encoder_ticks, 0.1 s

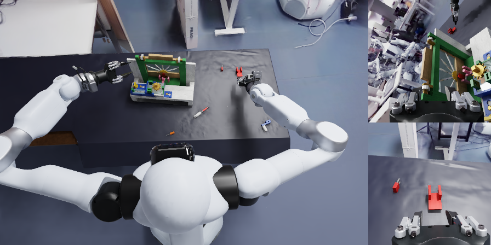R joints 6 20 -64 91 96 -16 17, 618 -406 46, 73 1 -69, 3 -100 2, 44. L joints 113 25 -63 -94 -31 -31 13, 586 191 287, 51 -76 -40, -60 3 -80, 45. Camera -28 -21 1167, 34 -2 -94, -9 -100 -1
2118,2281,1318,3079,3140,1868,2239,44,3332,2335,1337,981,1693,1696,2190,45

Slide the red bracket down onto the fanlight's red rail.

2116,2294,1317,3058,3139,1870,2233,44,3332,2335,1337,981,1693,1696,2190,46
